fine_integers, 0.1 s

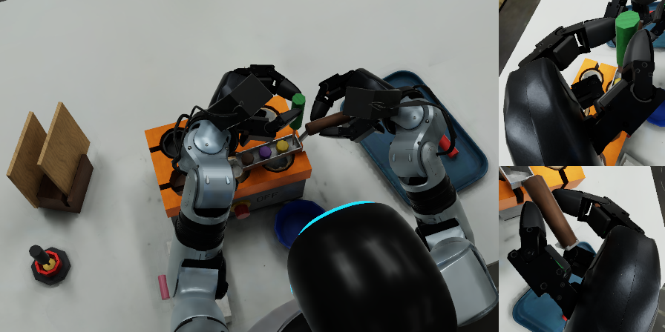R 300 -136 149, -2 73 -69, 100 -2 -4, 17, tips 13 75 130, 13 95 130, -36 41 63. L 304 -87 233, -35 -89 -28, -93 37 0, 16, tips 5 -77 127, 5 -96 128, -41 -45 60. Camera -69 135 950, 40 -17 -90, -39 -92 0
29957,-13604,14917,-17630,-16976,-7136,1694,1289,7483,12984,1312,9521,12964,-3580,4077,6259,30382,-8738,23287,10901,-15977,8189,1588,504,-7732,12745,517,-9619,12827,-4051,-4454,5981

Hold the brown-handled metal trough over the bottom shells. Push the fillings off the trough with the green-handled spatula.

29957,-13601,14919,-17627,-16988,-7134,0,1289,7487,12982,1311,9527,12966,-3580,4077,6258,30392,-7912,22443,10868,-15971,8145,0,504,-7732,12744,513,-9634,12833,-4051,-4454,5980
